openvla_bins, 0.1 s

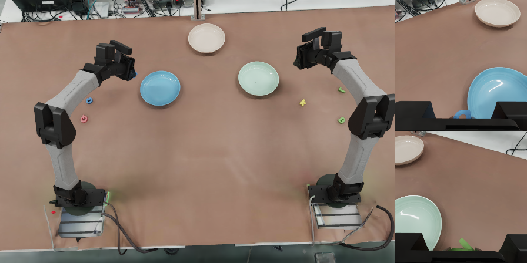R 461 -313 1070, -28 -39 88, 91 -41 11, 36. L -304 -265 1088, 39 -34 85, 86 46 -21, 26. Camera 1023, -3 -36 -93

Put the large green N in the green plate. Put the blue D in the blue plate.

109 134 128 126 127 126 117 145 136 128 126 129 131 82
